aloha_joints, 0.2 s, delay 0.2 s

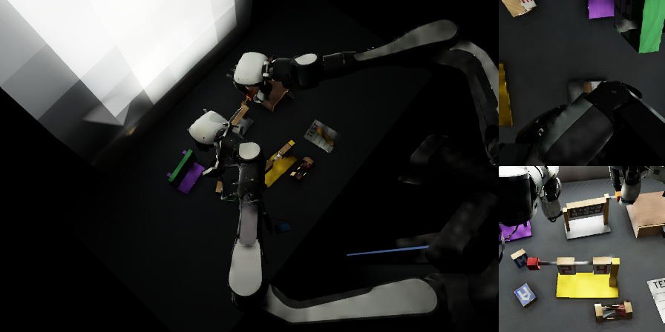R joints -12 -85 83 -65 -26 7, 561 -61 102, -7 58 -81, 99 11 0, 17, tips -48 -93 64, -48 -50 69, -30 -74 2, -42 -74 -12, -52 -71 -29. L joints 30 -72 72 79 43 -29, 534 109 105, 3 -25 -97, 100 7 1, 17, tips 12 -90 76, 12 -47 77, 18 -73 14, 36 -72 6, 55 -70 -2. Camera 239 317 1011, 19 -21 -96, -76 -65 0
[0.515, -1.253, 1.260, 1.387, 0.747, -0.511, 0.17, 0.012, -0.090, 0.076, 0.012, -0.047, 0.077, 0.018, -0.073, 0.014, 0.036, -0.072, 0.006, 0.055, -0.070, -0.002, -0.209, -1.491, 1.457, -1.140, -0.449, 0.131, 0.18, -0.048, -0.093, 0.064, -0.048, -0.050, 0.069, -0.030, -0.074, 0.002, -0.042, -0.074, -0.012, -0.052, -0.071, -0.029]

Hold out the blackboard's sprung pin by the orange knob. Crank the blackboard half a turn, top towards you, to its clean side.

[0.578, -1.260, 1.236, 1.440, 0.769, -0.600, 0.00, 0.012, -0.090, 0.076, 0.012, -0.047, 0.077, 0.018, -0.073, 0.014, 0.036, -0.072, 0.006, 0.055, -0.070, -0.002, -0.209, -1.489, 1.455, -1.138, -0.451, 0.129, 0.00, -0.048, -0.093, 0.064, -0.048, -0.050, 0.069, -0.030, -0.074, 0.002, -0.042, -0.074, -0.012, -0.052, -0.071, -0.029]
